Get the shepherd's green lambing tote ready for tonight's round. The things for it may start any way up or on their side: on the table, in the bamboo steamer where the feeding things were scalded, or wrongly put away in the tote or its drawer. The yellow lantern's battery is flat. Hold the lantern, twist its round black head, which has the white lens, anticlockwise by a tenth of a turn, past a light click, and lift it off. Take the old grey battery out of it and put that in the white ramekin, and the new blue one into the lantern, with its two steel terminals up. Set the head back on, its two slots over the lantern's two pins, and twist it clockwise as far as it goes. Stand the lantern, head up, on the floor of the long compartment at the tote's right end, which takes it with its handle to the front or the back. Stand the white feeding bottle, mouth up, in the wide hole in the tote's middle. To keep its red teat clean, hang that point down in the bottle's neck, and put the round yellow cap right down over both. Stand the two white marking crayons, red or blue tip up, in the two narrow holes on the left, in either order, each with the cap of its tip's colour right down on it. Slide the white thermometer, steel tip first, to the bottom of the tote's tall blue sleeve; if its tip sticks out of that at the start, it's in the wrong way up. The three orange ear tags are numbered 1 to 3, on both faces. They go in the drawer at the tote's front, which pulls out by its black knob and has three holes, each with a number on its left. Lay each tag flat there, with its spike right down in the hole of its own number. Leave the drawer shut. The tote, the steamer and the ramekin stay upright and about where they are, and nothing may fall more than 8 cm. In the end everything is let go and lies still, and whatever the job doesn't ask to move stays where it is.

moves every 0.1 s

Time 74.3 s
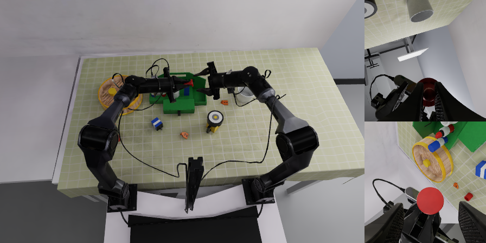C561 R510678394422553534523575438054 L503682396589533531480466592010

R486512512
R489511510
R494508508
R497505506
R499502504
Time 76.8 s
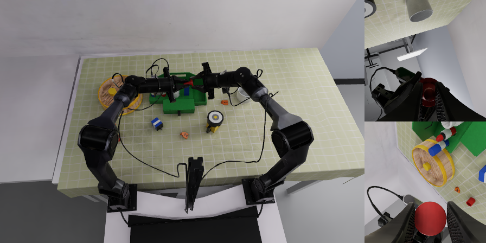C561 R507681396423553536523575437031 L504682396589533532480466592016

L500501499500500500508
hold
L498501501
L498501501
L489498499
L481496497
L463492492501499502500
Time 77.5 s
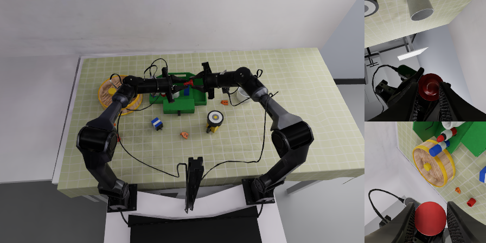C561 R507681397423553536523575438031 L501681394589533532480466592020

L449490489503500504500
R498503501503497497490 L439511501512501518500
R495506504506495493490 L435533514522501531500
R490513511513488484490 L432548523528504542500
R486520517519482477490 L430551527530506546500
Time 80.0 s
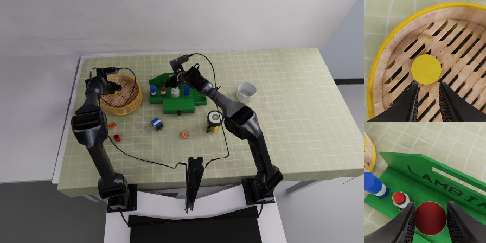C561 R487714424466577554585501553031 L407728423494586550599500511020

L498500502
hold
hold
hold
hold
hold
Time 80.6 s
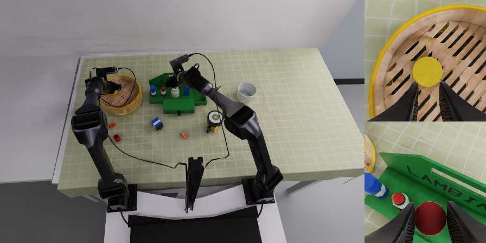C561 R487714424466577554585500553031 L407728423494586551599500511020

R502502501 L501503501499500500540
R503504502500501500490 L501505502499499500540
R505506503 L501507503499499499534
R505507503 L501508504500499499516
R504507503 L501508505500499499506
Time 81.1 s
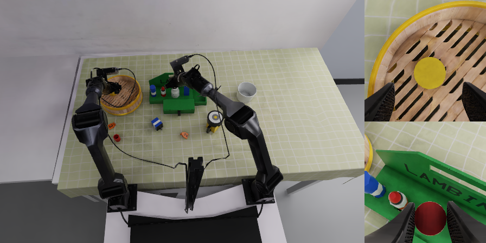C561 R488716424467577554585500553031 L406731424493587549599501511067

R502506502 L502506505
R501506501 L502506506
R501508501 L502506506
R502509501 L502506506
R501509501 L502506506
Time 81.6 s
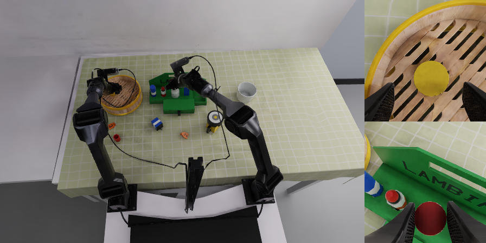C561 R488718425466577555585499553031 L406734425493587549599501511067

R501510501 L503505506
R502509501 L503504505
R502510501 L503504505
R502511501 L503505505
R502510502 L504504505
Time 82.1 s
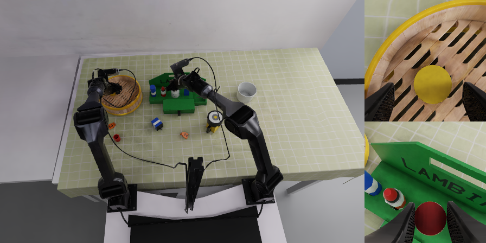C561 R488720425466576555585499553031 L405736427493587549599501512067

R502511502 L504505505
R502513502 L504505505
R502512501 L504504505
R502509501 L504505505
R502506501 L505506506
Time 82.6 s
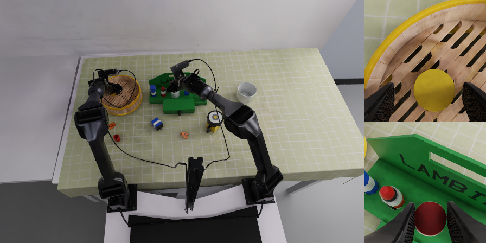C561 R488723425466576555585499553031 L405738428493587549599501512067

R501504501 L505504505
R502504501 L505502503
R502504501 L505500502
R501504501 L505499502
R501503501 L505499502
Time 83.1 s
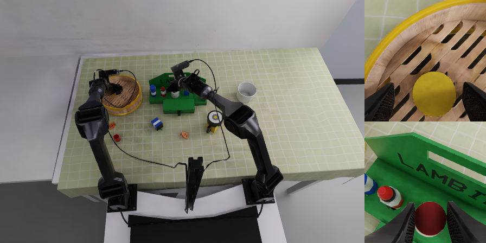C561 R488724425467577555585500552031 L405739429493587549599501512067

L505499502
L504499502
L502499501
hold
hold
hold
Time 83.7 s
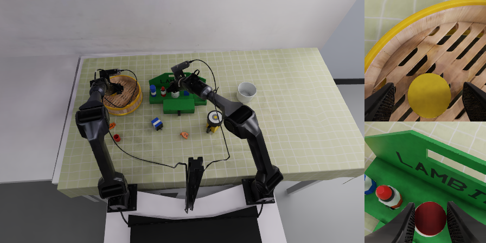C561 R488724425467577555585500552031 L406739429493587550599501512067

R500499500500500500514 L500500500500500500460
R500499500500500500512 L500500500500500500460
R500499500500500500510 L500500500500500500460
L500500500500500500461
L500500500500500500461
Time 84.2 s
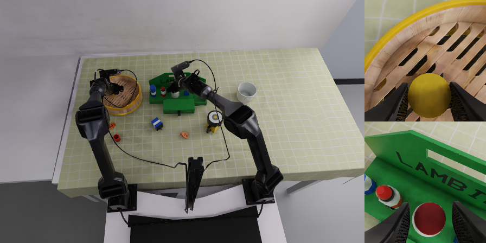C561 R488724425467577555585500552041 L406739429493587550599501512040

L500500500500500500461
R502492496
R503484492
R502469482500499500500 L500492500
R501457473500497501500 L500484499
R474468461500490505500 L507466500500503501490
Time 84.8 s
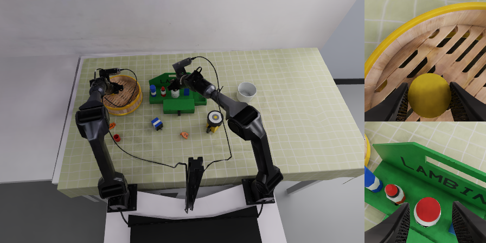C561 R490714421466576556585500553041 L406737430493586550599501512040

R446484451501483510500 L514449500500507502490
R427501443502478513500 L538446505500519505490
R421507440503477514500 L560451509500530508490
R425504438504479515500 L576462507500538511490
R428501437506481516500 L584468504500541511490
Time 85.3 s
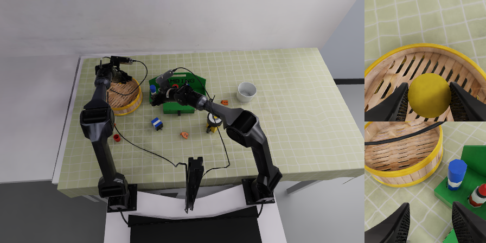C561 R464714399440566545567511573041 L425720435503585552598509481040

R433503435507485517500 L585471498500541511490
R435505433508487517500 L584472493501541511490
R436513438510492516500 L584481486501542511490
R435523442511495514500 L584490481501542511490
R443538447513501510500 L583496475501543511490
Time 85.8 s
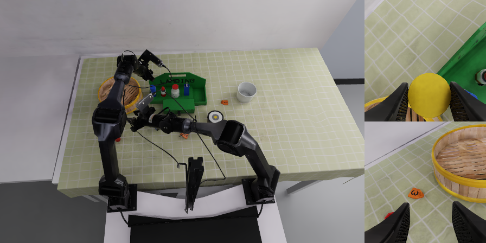C561 R437719374421545541552515584041 L460710433520585549569523431040

R451548449515505506500 L583499471502543511490
R467548457514508502500 L579502468502542510490
R479544463514510499500 L575504465503541509490
R491530475510509498500 L554516472502530507490
R497520485508507498500 L534526480501520505490
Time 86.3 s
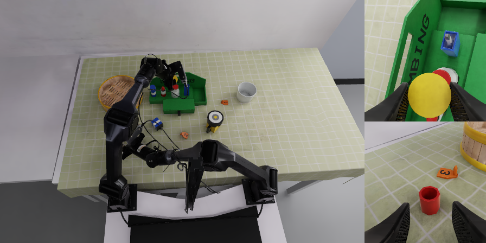C561 R426739356424536554559502581041 L490711422534586539522533408040

R500508494505504499500 L514532490499510502490
R500501498503502500500 L504532497499504501490
L500524499
L499516500
L499509499
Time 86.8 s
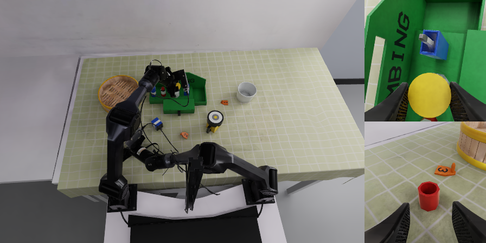C561 R427740356426535557561499579041 L493720421534587536516533407040

L499505499
L499503498
R500501498 L499503498
R500501498 L499503498
L499503498
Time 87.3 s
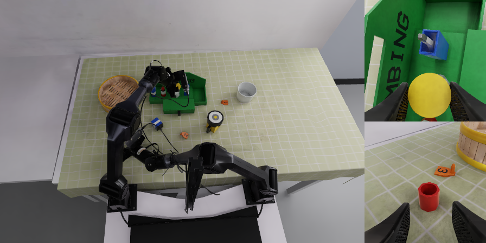C561 R427740356426534558561499579041 L493721421535586536516533407040

L499502499
hold
hold
hold
hold
R499502502500499500514 L499501499501503502490
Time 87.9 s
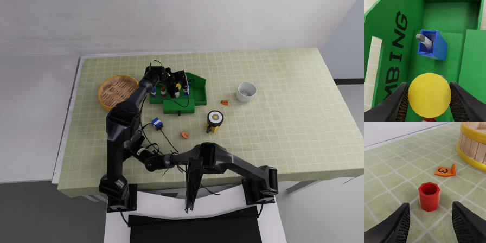C561 R427740356426534557561499579044 L493721421535587536516533407040

R497503504500499500514 L498500499503506503490
R496504507499498500507 L498500498504509504490
R496502505 L498499499503507503490
R495501507499497500500 L499497499503507503490
R494500508 L499497498504508503490
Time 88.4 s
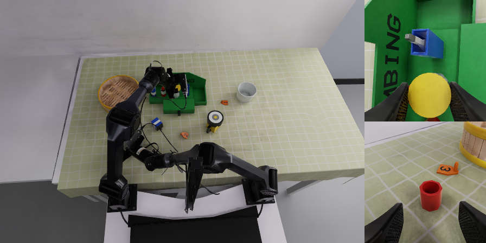C561 R425741357424535556559499581055 L493722420535587535505536407040

R494501508500497500500 L499497498504508503490
R494502508500497500500 L498497498505509504490
R494502508500496500500 L498497498505510504490
R494501508499496500500 L498497498504509504490
R494501508 L497497500503506503490
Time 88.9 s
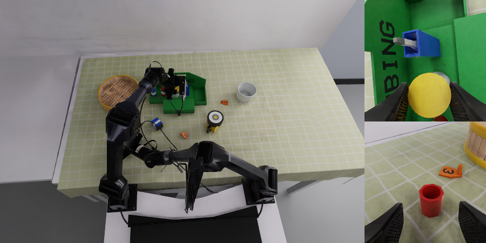C561 R423743359422535553556499583055 L492723419535587535491541409040

R493501508 L496497503501502502490
R493501508 L495497504
R493502507 L495497506
R493502508 L495498506
R494502509 L496499506
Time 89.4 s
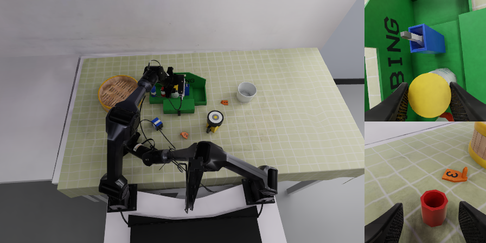C561 R420743360421534552555499584055 L491722421535587536490542410040

R494503509 L497499505
R494502509 L497499505
R494502509 L497500504
R497501507 L497500504498495498490
R499500505 L498500503496490496490
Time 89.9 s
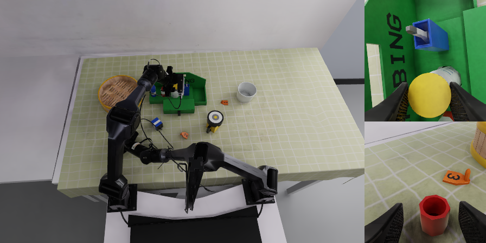C561 R418745362422534552555499584055 L490722423535587536492541409040

R500499504 L498500503494486494490
R500499504 L498501503493483493490
R500499504 L498501504492482492490
R500499503 L498502504492482492490
R500499502 L498502503492481492490
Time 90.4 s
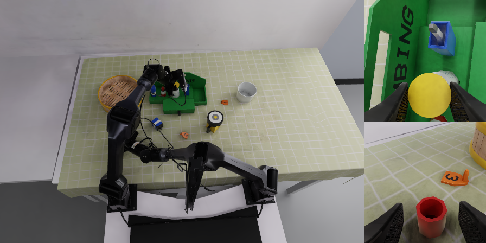C561 R418745363422535552555500584055 L491722424535586536515533407040

L498503503492481492490
L498504503491481492490
L498503503492481492490
L498501503492481492490
L498500503493482492490
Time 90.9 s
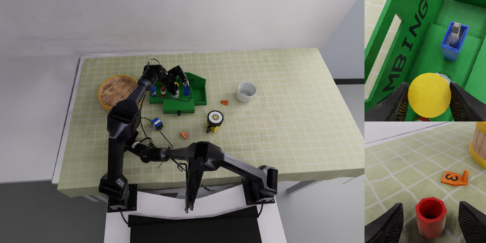C561 R418745363422535551555500584055 L490724424535587535541519411040

L499500502493482492490
L499500502493482492490
L499501502493482492490
L500501501493482492490
L501503499494484493490
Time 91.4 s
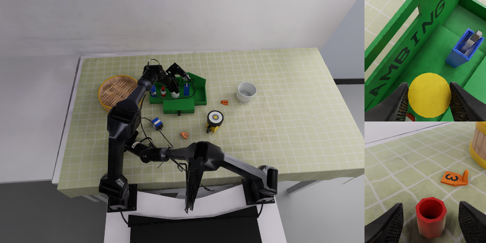C561 R418745363422535551555500584055 L490724425535587535562506422040

L503503498495487494490
L503502498497491496490
L501502498499495498490
L501502498
hold
